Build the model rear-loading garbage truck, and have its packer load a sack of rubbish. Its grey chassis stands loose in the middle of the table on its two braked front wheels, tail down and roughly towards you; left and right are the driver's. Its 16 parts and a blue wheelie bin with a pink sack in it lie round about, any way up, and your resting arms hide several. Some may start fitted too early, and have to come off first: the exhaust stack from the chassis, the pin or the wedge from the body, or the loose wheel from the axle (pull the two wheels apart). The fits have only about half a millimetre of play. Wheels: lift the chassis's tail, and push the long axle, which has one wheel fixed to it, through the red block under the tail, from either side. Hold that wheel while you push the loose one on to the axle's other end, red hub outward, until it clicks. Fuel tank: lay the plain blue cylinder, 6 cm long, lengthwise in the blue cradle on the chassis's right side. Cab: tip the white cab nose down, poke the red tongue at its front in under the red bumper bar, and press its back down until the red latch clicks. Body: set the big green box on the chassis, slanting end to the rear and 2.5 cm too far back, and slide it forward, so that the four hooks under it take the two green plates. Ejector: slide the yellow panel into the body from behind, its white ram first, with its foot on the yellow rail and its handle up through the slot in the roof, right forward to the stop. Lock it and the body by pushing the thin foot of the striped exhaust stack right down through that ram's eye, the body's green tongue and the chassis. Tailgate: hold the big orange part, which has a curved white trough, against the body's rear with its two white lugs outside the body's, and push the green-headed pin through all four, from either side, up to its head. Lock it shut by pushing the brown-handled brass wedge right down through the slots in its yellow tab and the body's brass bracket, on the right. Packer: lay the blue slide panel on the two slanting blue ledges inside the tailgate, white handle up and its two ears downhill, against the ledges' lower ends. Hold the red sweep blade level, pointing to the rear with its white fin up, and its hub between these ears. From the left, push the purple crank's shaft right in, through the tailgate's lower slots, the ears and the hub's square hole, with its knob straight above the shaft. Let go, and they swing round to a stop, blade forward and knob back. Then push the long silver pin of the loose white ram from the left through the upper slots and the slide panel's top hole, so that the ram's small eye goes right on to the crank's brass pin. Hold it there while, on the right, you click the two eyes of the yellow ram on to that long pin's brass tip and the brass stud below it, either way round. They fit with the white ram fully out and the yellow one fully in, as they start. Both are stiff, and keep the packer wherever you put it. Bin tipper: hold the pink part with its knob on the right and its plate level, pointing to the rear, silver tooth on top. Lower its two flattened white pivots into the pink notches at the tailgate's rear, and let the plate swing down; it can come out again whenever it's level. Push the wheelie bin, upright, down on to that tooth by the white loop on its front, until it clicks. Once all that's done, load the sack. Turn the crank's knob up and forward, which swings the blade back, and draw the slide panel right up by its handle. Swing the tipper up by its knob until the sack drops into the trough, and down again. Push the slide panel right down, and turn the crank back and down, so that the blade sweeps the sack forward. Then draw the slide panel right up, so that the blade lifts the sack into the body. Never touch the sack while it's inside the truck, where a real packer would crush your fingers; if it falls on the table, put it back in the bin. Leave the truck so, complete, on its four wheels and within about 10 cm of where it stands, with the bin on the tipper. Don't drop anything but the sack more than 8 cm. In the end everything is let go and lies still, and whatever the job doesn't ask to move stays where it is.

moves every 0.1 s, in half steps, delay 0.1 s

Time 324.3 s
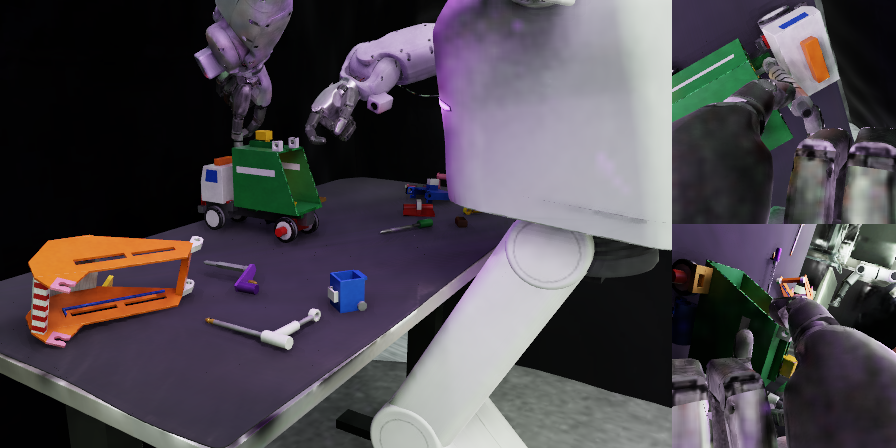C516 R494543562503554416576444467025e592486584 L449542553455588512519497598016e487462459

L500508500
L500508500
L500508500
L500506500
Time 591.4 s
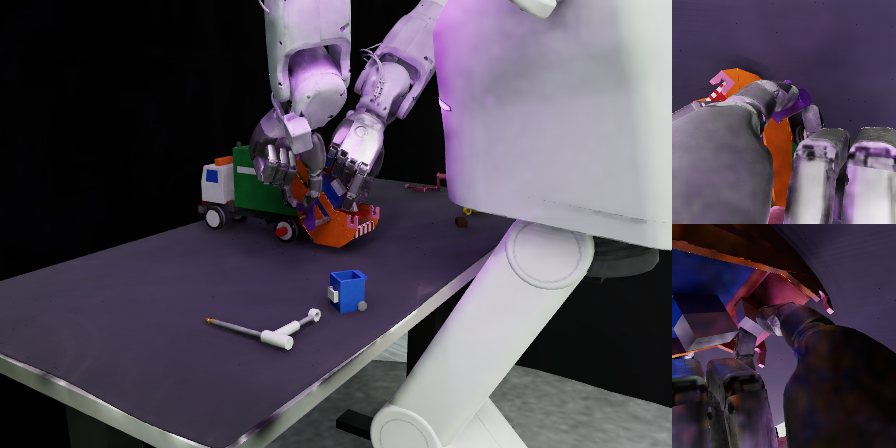C516 R504569520482598511558501581007e564463570 L483563497520598494417520552012e491439446

L504502505
L505500507
L502500505
L502500505
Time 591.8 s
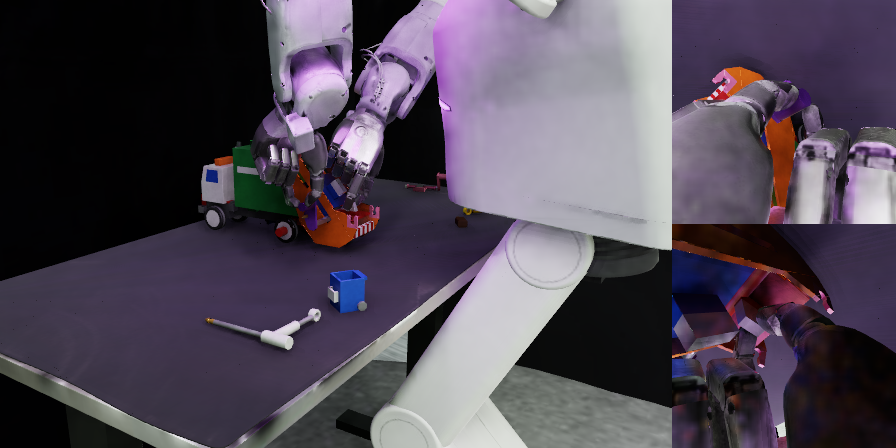C516 R504569520482598511558501581007e564463570 L484563498520598494417520552012e491439447

L504500505
L504500505
L503502503
L504502505
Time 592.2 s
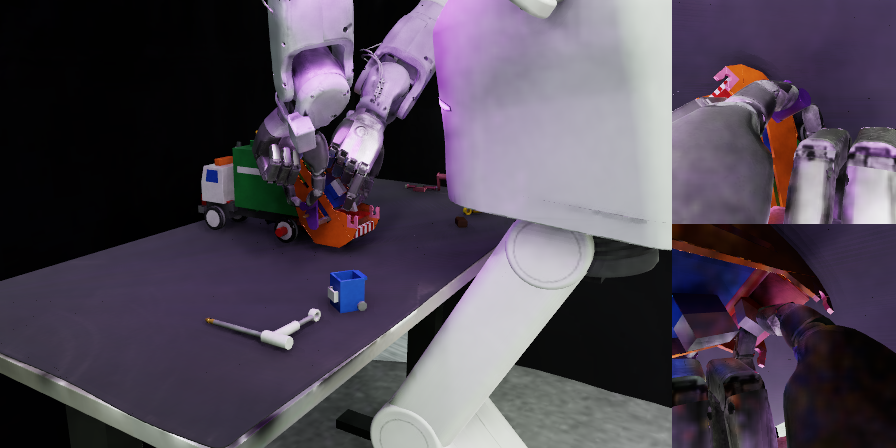C516 R504569520482598511558501581007e564463570 L484563499520598494417520552012e491439448

L505500507
L503500507
L502500504
L503500503
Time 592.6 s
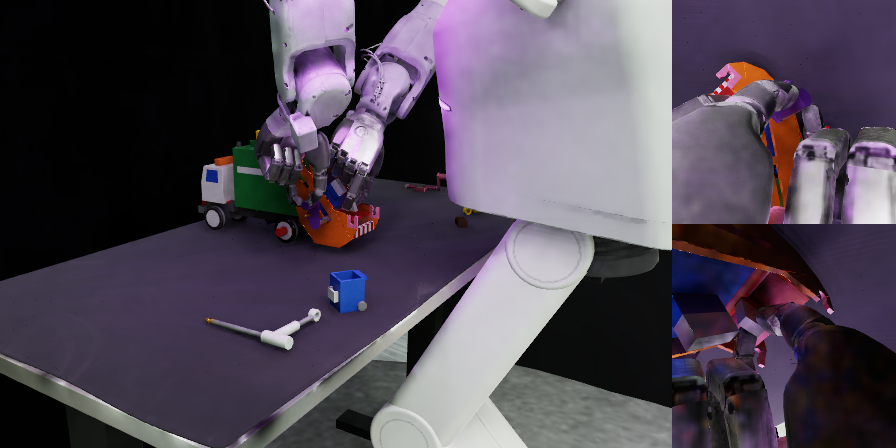C516 R504569520482598511558501581007e564463570 L485563500520598494417520552012e491439448

L504500505
L505500507
L504502505
L503502503
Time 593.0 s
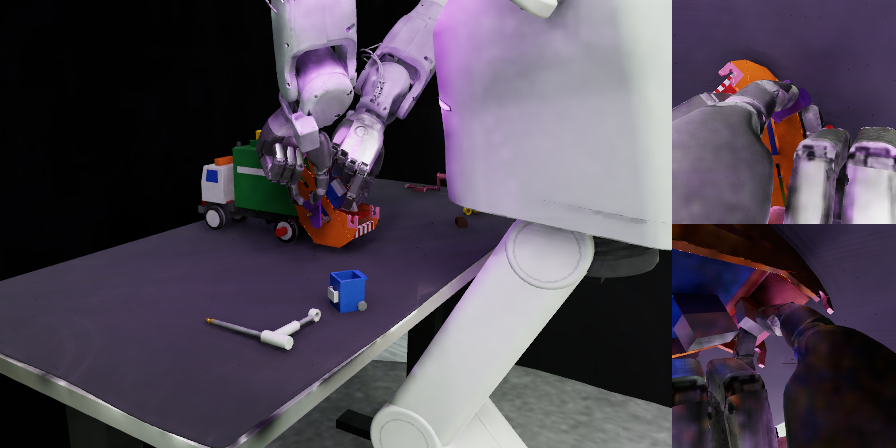C516 R504569520482598511558501581007e564463570 L486563501520598494417520552012e491440449

L504500505
L505500507
L502500505
L502500504
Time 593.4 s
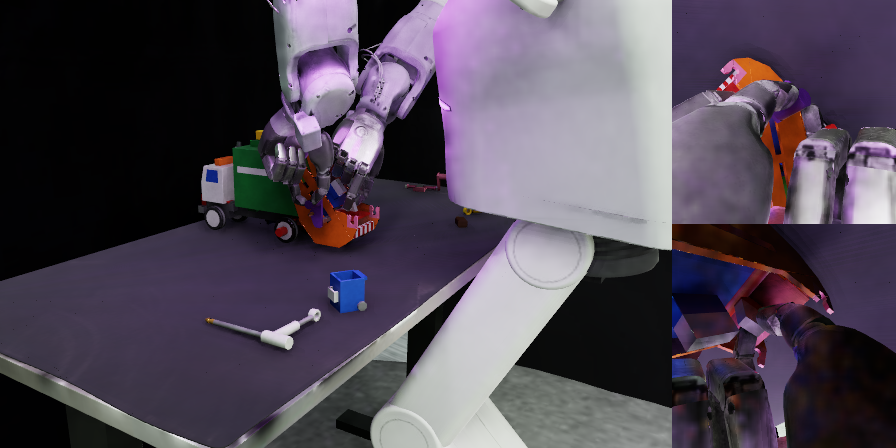C516 R504569520482598511558501581007e564463570 L486563502520598494417521552012e492440450

L504500505
L505500507
L504502505
L504502505
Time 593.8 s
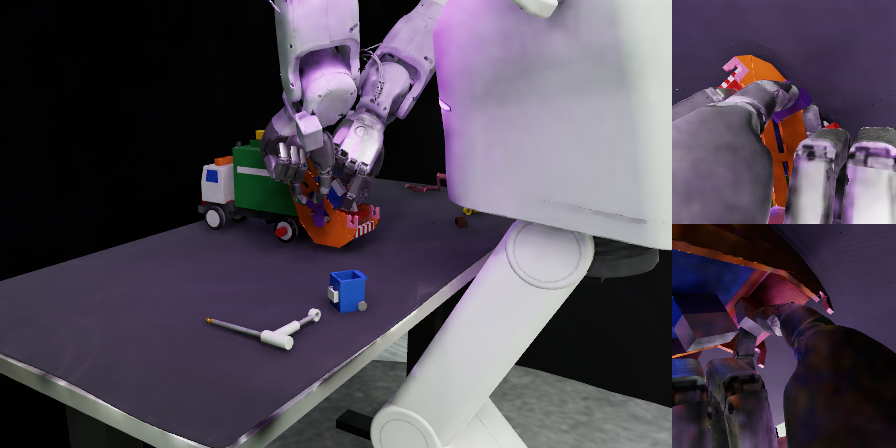C516 R504569520482598511558501581007e564463570 L487563503520598494417520552012e492440450

L504500505
L504500505
L502500504
L502500505
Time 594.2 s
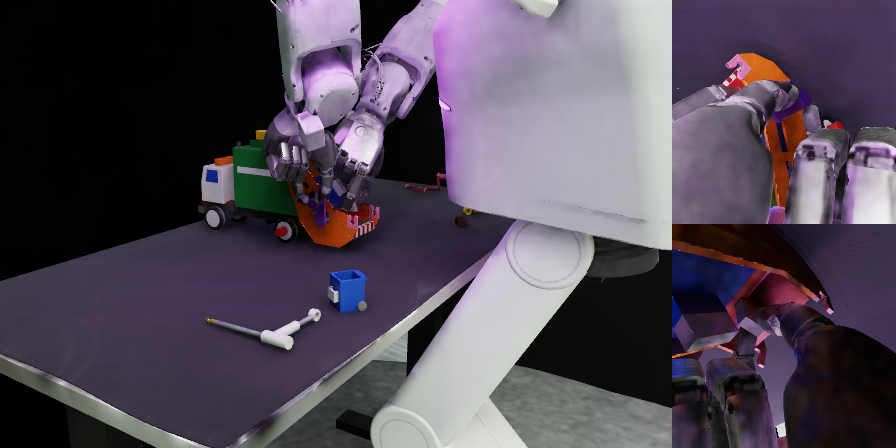C516 R504569520482598511558501581007e564463570 L488563504520598494417520552012e492440451

L505500507
L505500507
L503502503
L503502503
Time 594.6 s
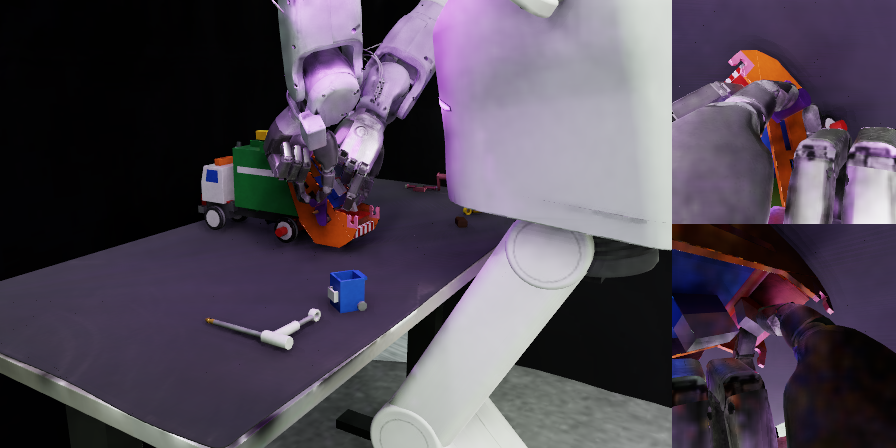C516 R504569520482598511558501581007e564463570 L488563505520598494417520552012e492440452

L504500505
L505500507
L502500505
L502500505
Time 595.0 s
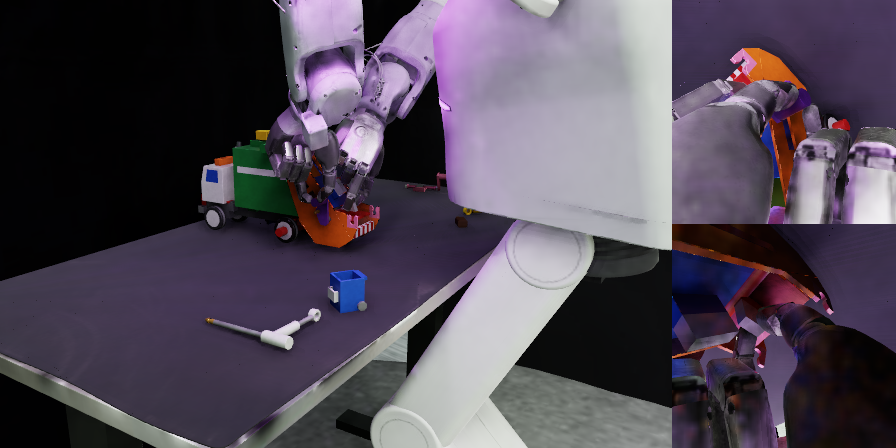C516 R504569520482598511558501581007e564463570 L489563506520598494417520552012e492441452

L504500505
L505500507
L500500500
L500500500
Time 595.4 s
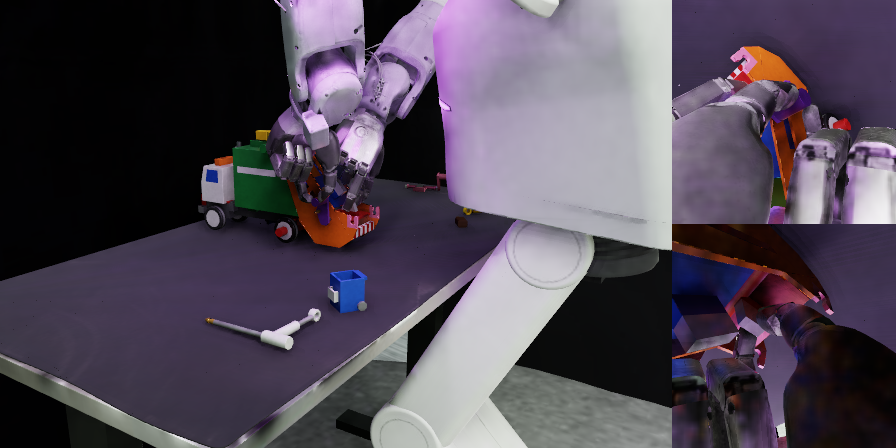C516 R504569520483598512558501581007e564463570 L489563506520598493417521552012e492441453

hold
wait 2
L502500504
L505500507
L504500505
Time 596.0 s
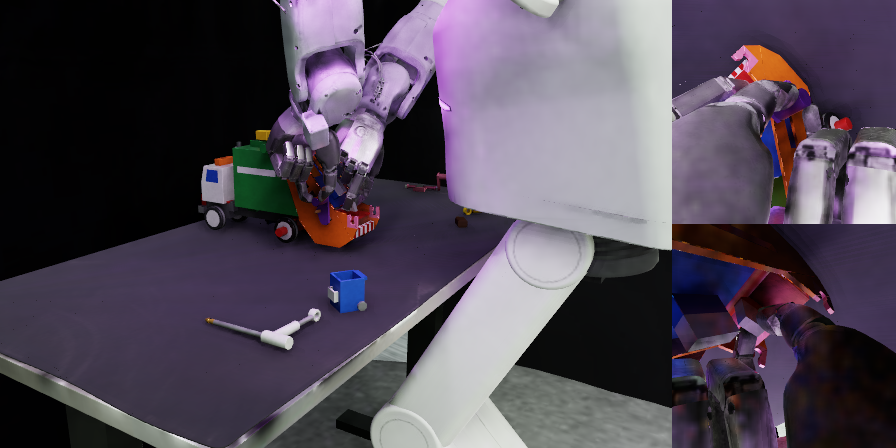C516 R504569520482598511558501581007e564463570 L489563507520598494417520552012e492441453

L502500505
L503500507
L505500507
L504500505
